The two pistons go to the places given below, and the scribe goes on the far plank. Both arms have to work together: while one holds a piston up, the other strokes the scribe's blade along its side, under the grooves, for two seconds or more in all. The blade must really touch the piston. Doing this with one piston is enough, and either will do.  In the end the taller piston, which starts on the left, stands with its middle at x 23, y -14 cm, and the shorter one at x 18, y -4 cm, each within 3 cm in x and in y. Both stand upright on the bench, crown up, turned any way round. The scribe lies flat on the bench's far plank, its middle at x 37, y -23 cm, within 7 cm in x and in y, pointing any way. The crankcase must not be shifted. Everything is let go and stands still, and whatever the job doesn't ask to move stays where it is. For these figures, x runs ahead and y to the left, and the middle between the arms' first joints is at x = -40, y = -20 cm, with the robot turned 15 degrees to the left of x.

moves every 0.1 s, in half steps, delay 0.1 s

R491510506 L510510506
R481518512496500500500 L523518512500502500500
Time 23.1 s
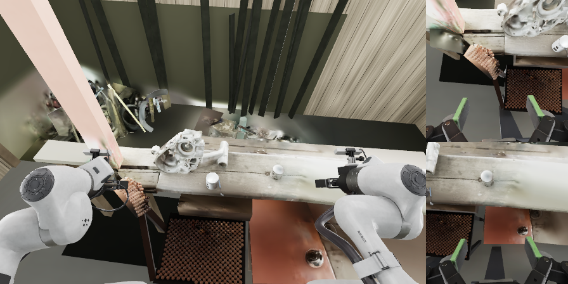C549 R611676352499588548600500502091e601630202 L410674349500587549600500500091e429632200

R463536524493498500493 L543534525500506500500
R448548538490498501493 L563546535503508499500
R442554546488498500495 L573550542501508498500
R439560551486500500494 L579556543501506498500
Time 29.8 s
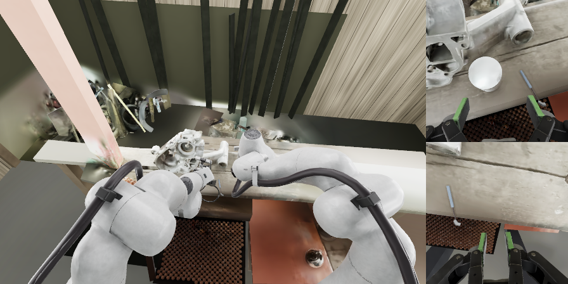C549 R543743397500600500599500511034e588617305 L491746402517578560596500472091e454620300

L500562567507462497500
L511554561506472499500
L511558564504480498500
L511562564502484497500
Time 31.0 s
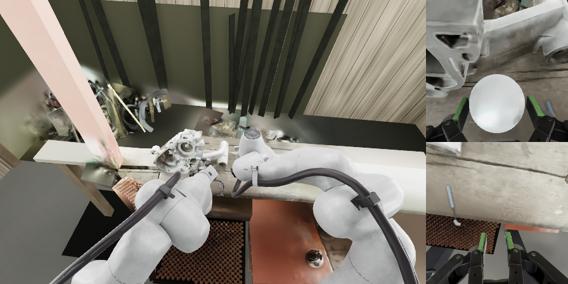C549 R543743397500600500599500511034e588617305 L490761417502574567600503493091e473639308

L503506502496496495460
L504506500496498495460
L506506499497500498460
L504504498498500499460
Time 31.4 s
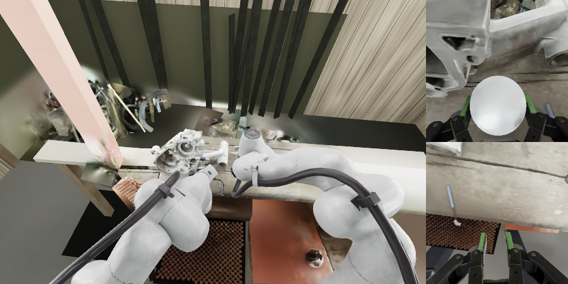C549 R543743397500600500599500511034e588617305 L490762418503575566600500496073e473639308

L501502498497502501460
L501502498497502501460
L501502498497502501460
L502502497
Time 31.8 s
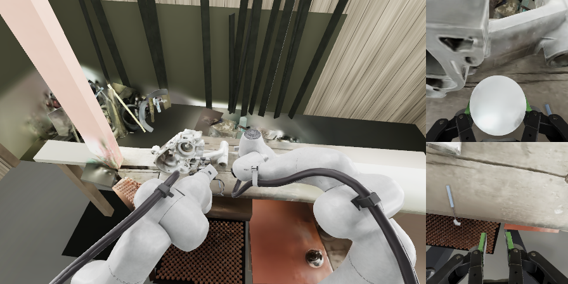C549 R543743397501600500599499511034e588617305 L490762418503575566600500495069e472639309

L500502496
L500502496
L499502494
L500494486
L498484477500502500490
L497468453500510500490
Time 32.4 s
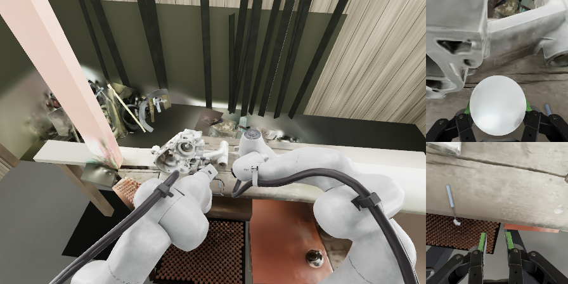C549 R543743397501600500599499511034e588617305 L490762418503575566600500495069e472638309

L495450430500516500490
L492446431500514500490
R488504504 L480430431504522498490
R477506509 L474416433507532497490
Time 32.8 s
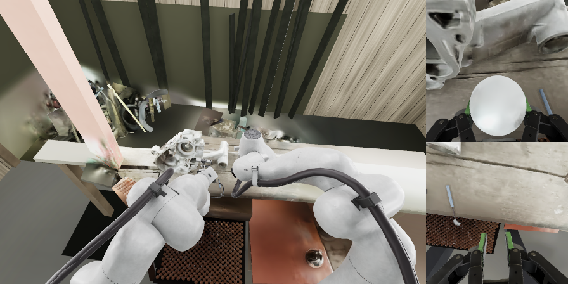C549 R543743397501600500599499511034e588617305 L491761411507578562599501488069e468634308

R450512518 L459408448509536496490
R427518532 L445400460509536496490e370416477
R431522534 L453410473509526496490
R424530542497500501500 L457412478509516496490
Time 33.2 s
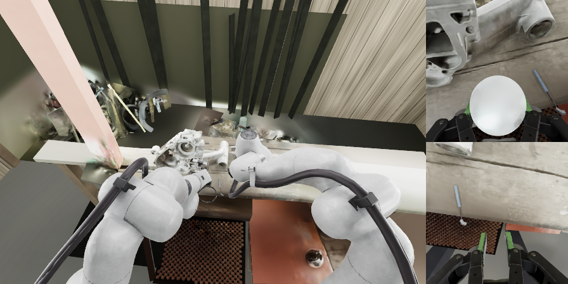C549 R537743397500600501599500512034e586618306 L487755405518579559596501471069e454625308

R423534546 L465418480510510495490
R421534549 L472422480508508495490
R440530542 L479436484508504495490
R445528538 L481442488506500494490
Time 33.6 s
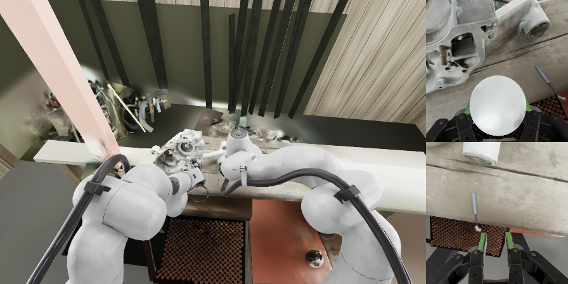C549 R527745401499600501599501514034e582622311 L480748404522578559594501465069e445620305

R453526537 L488450490506498494490
R456524536 L493454493505498496490
R458522533 L494456494505498496490
R463522529 L495458497505498496490
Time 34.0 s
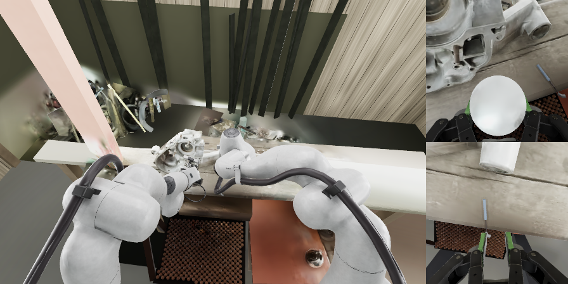C549 R521747404499600501599501514034e579627314 L478745403522577559594501465069e442618303

R469520526 L495458497507498497490
R475518524 L495462497507498497490
R475518524 L498464496507500497490
R476518523 L498464499507500497490
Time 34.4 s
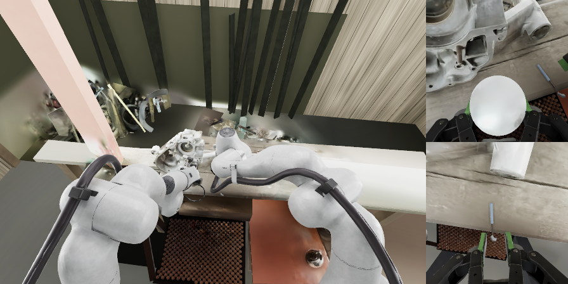C549 R517748405499600501599501514034e577629317 L477744403522578559594500465069e441617302

R476518523 L498466499507500497490
R483516520 L498468499507500497490
R487516517 L499476497
R492514516 L499486497
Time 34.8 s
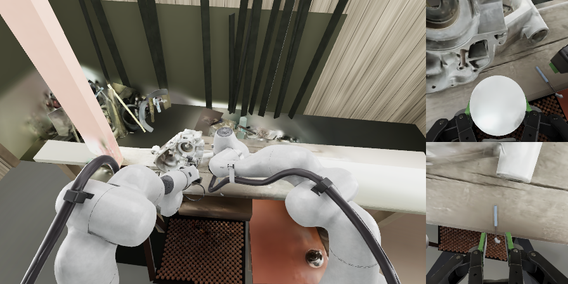C549 R514749406499600501599501514034e576631318 L477741403522576561594500466069e441616300

R495512516 L500496500
R496512514
R494512513 L502504504
R495512511 L504504505
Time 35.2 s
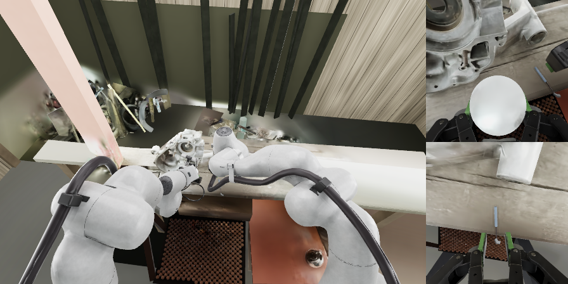C549 R514749407499600500599500513034e576632318 L477739402522576561594500466069e440615299

R495510508 L504504505
R497506505 L504506505
L502506504
L501506506
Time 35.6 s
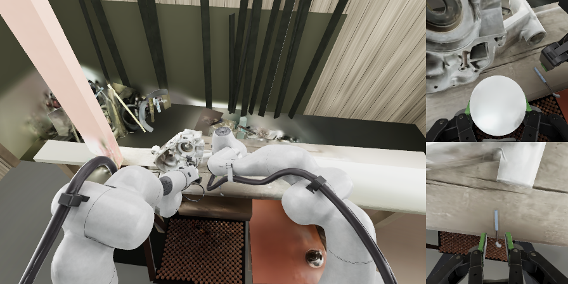C549 R513751408500600500599500512034e575634320 L477739402523575562594500465069e440615299

R499496497 L501506506
R499496497 L501504506
R500496496 L501502506
R500498496 L501500506
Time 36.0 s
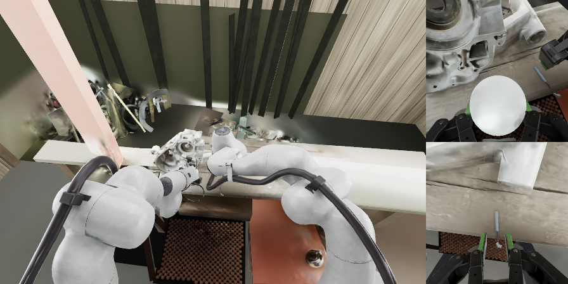C549 R513751409500600500599500512034e575634320 L477740402523576561594500465069e440615299

R502498497 L501498506
R502498497 L501498506
R502498497
R502498497
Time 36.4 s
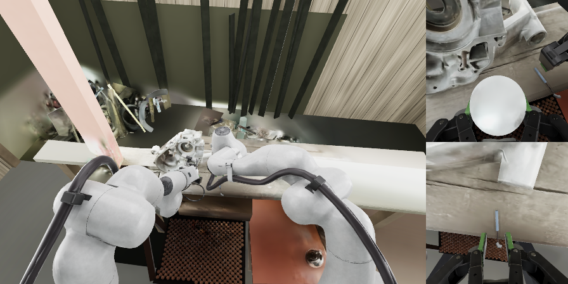C549 R513751409500600500599500512034e575634320 L477740402523575562594500465069e440615299

R502498497
R502498497
R502498497
R502528497500500500494
R504558498500500500494
R503568499500500500495
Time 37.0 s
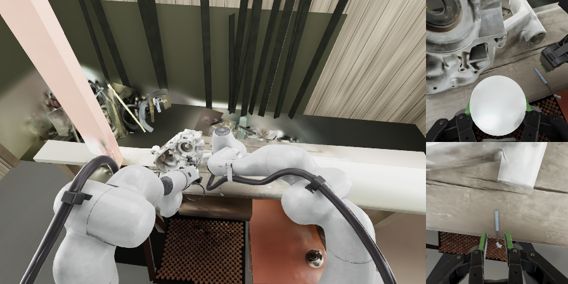C549 R513751408500600499599500512030e575634320 L477740403523575562594500465069e440615300

R498584506
R497592512
R496584514
R495572516
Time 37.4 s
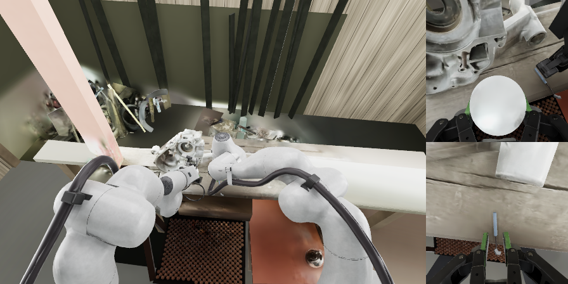C549 R514761406501600498599499512028e574637323 L477740403523575562594500465069e440615300

R492554516
R492540516506500502500
R491530518506500502500
R491526518506502502500
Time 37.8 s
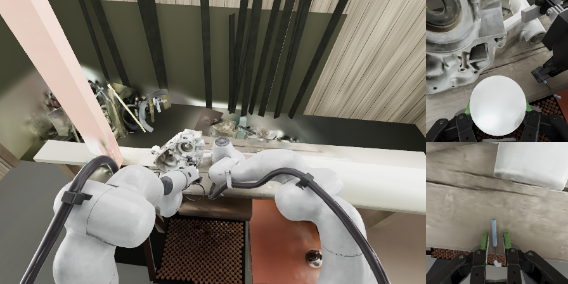C549 R515768406501600497599499512028e573641325 L477740403523575562594500465069e440615300

R493524519
R493524519
R493522519
R493518519
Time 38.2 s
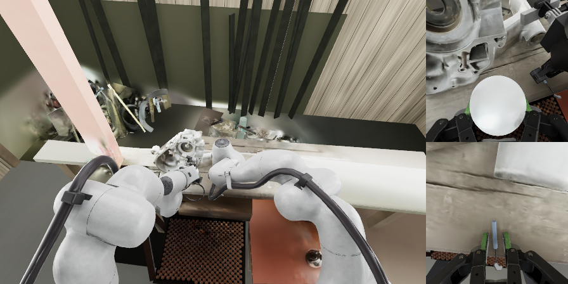C549 R515770406501600498599499512028e573642325 L477740403523575562594500465069e440615300

R493516519
R493514519
R492514516
R495512511
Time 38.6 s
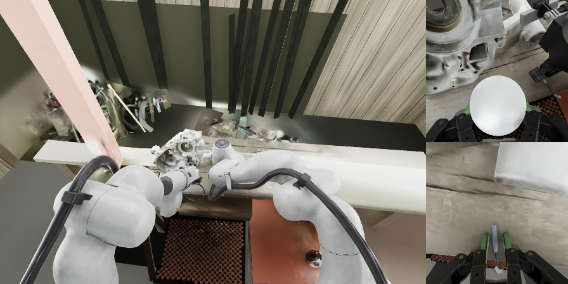C549 R514771407501600499599499512028e572642325 L477740403523575562594500465069e440615300

R496506507502500501473
R498506503500500500473
R500506500500500500476
R503508499498500499486
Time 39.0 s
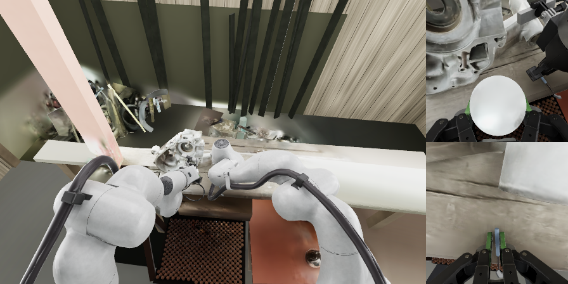C549 R513771409500600500599500512011e572643326 L477740403523575562594500465069e440615300

R502506497497500501494
R502506497497500501494
R502506497497500501494
R502506497
R502506497
R502506497
R502506497
R502490497
R502474497
R502444497
R502414497
R503392495
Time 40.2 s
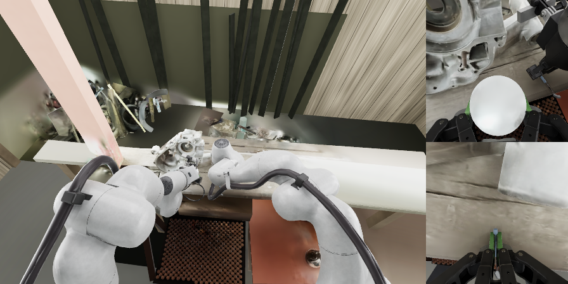C549 R513770409500600501599500511006e572643325 L477740403523575562594500465069e440615300

R512376496494506501495
R522370495488512504495
R540394504481524507495
R554420515475534510494
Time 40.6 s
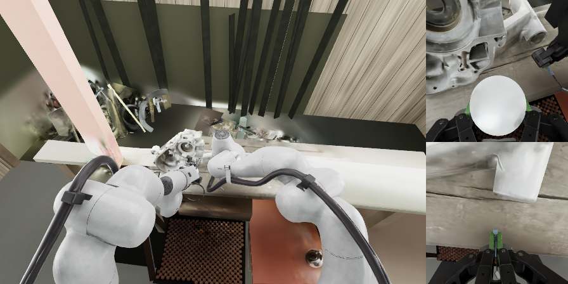C549 R515757412501600500600499508006e573639323 L477740403523575562594500465069e440615300

R563448524472542511494
R563464531471546512494
R560474536470548514494
R555480540470548514494
